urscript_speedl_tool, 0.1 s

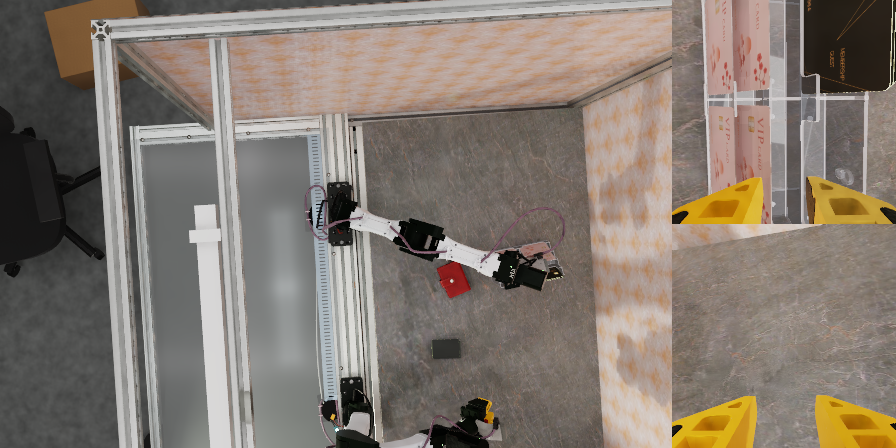R 480 1838 -547, 74 59 32, 21 25 -95, 31. L 574 1891 -146, 39 92 -7, 21 -17 -96, 22. Camera 2000, 2 100 0, 100 -2 0

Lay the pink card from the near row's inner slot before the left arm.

speedl(in_tool([0.000, 0.000, 0.000, 0.00, 0.00, 0.00]), a=5) # right
rq_move(168) # right
speedl(in_tool([0.000, 0.000, 0.000, 0.00, 0.00, 0.00]), a=5) # left
rq_move(193) # left
